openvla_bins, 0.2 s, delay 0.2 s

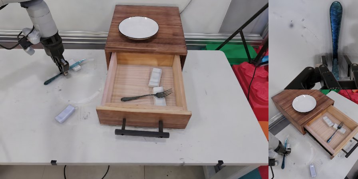R -330 -87 850, -1 63 77, -70 -56 45, 34. Camera 622, 1 -64 -77

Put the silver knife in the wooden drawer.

129 127 127 128 128 128 0
